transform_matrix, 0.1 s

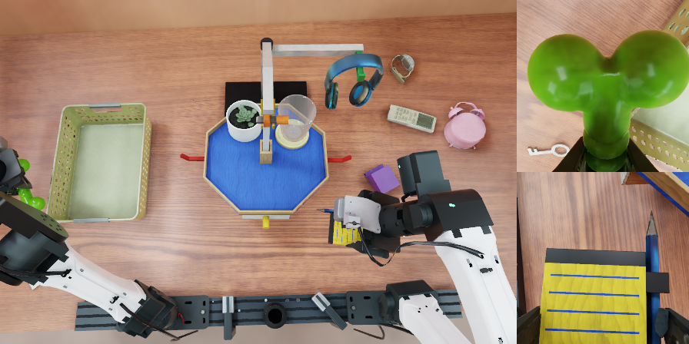R 156 -151 160, 5 51 -86, 99 -14 -2, 72. L 264 542 137, -4 -6 -100, 51 -86 3, 22. Camera 33 31 895, 32 0 -95, -2 -100 -1
right matrix: 0.127 0.990 0.054 0.156 0.852 -0.137 0.506 -0.151 0.508 -0.018 -0.861 0.160; gripper: 0.072
left matrix: 0.858 0.512 -0.045 0.264 0.509 -0.859 -0.058 0.542 -0.068 0.027 -0.997 0.137; gripper: 0.022

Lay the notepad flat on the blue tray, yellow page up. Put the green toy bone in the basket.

right matrix: 0.274 0.955 0.114 0.158 0.820 -0.293 0.491 -0.138 0.503 -0.041 -0.863 0.189; gripper: 0.031
left matrix: 0.846 0.533 0.001 0.280 0.533 -0.846 0.000 0.523 0.001 0.001 -1.000 0.168; gripper: 0.000
